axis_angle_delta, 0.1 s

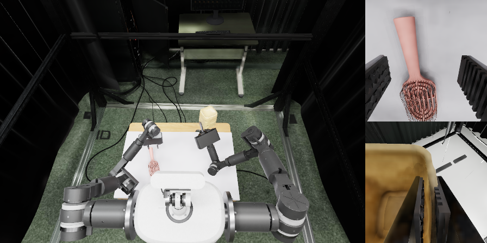R 560 -104 323, 62 35 70, -50 87 0, 7. L 515 215 104, -1 1 -100, 12 -99 -1, 56. Camera -169 -39 1387, 57 4 -82, 3 -100 -3

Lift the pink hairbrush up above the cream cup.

right position: 0.0 0.0 0.0; gripper: 0.0
left position: -0.1 0.1 -0.2; rotation: -0.47 -0.03 -0.88 0.3; gripper: 5.4
